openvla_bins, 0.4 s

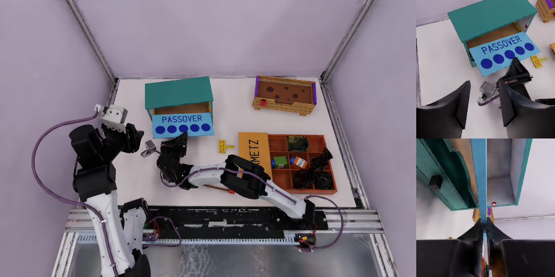R -101 -15 952, 2 -86 51, 13 -51 -85, 6. L -241 -25 747, 29 -63 71, 95 25 -17, 43. Camera 954, -2 -49 -87

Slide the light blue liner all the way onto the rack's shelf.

129 136 142 131 141 120 0 128 128 128 128 128 128 124
